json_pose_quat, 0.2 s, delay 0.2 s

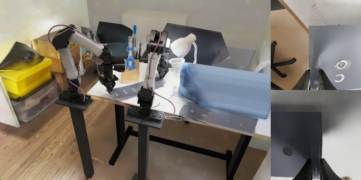R 395 -229 53, -6 1 -100, 77 -64 -5, 9. L 90 31 75, -2 0 -100, 77 -64 -1, 9. Camera -858 -477 816, 77 28 -57, 34 -94 0
{"right": {"position": [0.395, -0.229, 0.053], "rotation": [0.018, -0.905, -0.424, 0.025], "gripper": 0.009}, "left": {"position": [0.090, 0.031, 0.075], "rotation": [0.003, -0.906, -0.424, 0.009], "gripper": 0.009}}

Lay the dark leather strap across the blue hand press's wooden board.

{"right": {"position": [0.402, -0.234, 0.080], "rotation": [0.002, -0.906, -0.424, 0.002], "gripper": 0.002}, "left": {"position": [0.091, 0.031, 0.082], "rotation": [0.005, -0.905, -0.425, 0.006], "gripper": 0.002}}
